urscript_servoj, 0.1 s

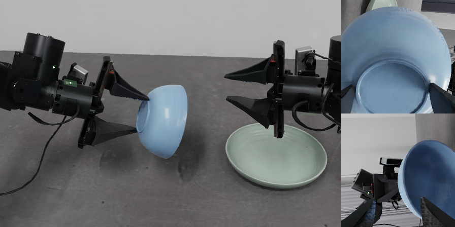R joints 3 78 35 31 -69 78, 316 -125 207, 33 94 -13, -5 -12 -99, 39. L joints -21 90 45 12 51 -65, 314 40 150, 23 -90 -36, 13 -34 93, 62. Camera -338 -62 592, 83 5 -56, 6 -100 0
servoj([0.0491, 1.3668, 0.6093, 0.5393, -1.1979, 1.3546]) # right
rq_move(138) # right
servoj([-0.3661, 1.5646, 0.7925, 0.2045, 0.8859, -1.1367]) # left
rq_move(68) # left

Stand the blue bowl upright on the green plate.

servoj([0.0869, 1.3772, 0.5718, 0.7202, -1.1630, 1.4703]) # right
rq_move(133) # right
servoj([-0.3605, 1.5730, 0.7590, 0.3722, 0.9411, -1.2075]) # left
rq_move(108) # left
